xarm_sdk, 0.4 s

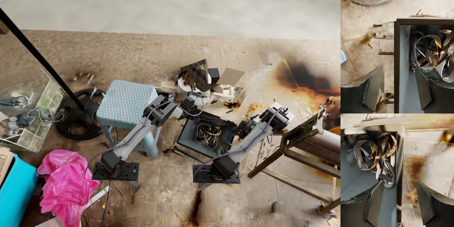R 303 -456 -252, 59 10 -80, -37 -85 -37, 57. L 439 -139 -247, 55 -36 -76, -40 -91 14, 58. Camera -148 -31 844, 48 2 -88, 3 -100 -1
right.set_servo_cartesian([302.8, -456.5, -252.2, -155.1, -27.5, -35.6])
right.set_gripper_position(560)
left.set_servo_cartesian([438.6, -138.9, -247.5, 169.6, -39.5, -17.1])
left.set_gripper_position(569)

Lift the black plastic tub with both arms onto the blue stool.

right.set_servo_cartesian([304.4, -447.6, -280.3, -155.3, -27.5, -35.6])
right.set_gripper_position(567)
left.set_servo_cartesian([437.4, -142.1, -274.4, 162.1, -39.1, -12.2])
